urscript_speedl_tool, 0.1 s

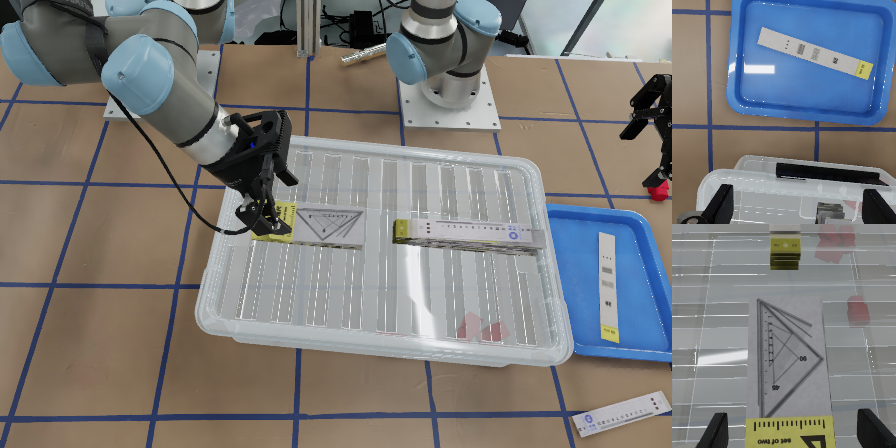R -37 601 368, 52 85 -3, -7 0 -100, 87. L 481 492 401, 2 100 -4, 1 -4 -100, 88. Camera 830, 5 87 49, 100 -6 0

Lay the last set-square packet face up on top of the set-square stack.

speedl(in_tool([0.018, 0.000, -0.053, 0.00, 0.00, 0.00]), a=5) # right
rq_move(0) # right
speedl(in_tool([0.000, 0.000, 0.000, 0.00, 0.00, 0.00]), a=5) # left
rq_move(1) # left
